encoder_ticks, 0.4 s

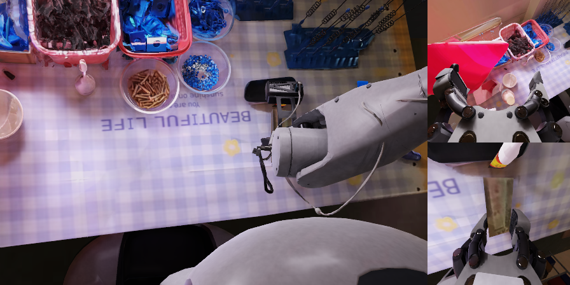R joints 18 -85 -62 -113 107 41 -35, 290 -165 22, 24 -25 -94, -5 -97 24, 43. L joints 102 -53 -145 -121 11 -32 -79, 353 443 349, 76 -31 -57, -39 -92 -2, 121. Camera 141 202 846, 17 -25 -95, -3 -97 25
2256,1078,1341,761,3264,2516,1650,43,3213,1442,394,667,2169,1681,1148,121

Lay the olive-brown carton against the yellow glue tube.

2267,1055,1322,779,3259,2502,1678,0,3213,1442,394,667,2169,1681,1148,121
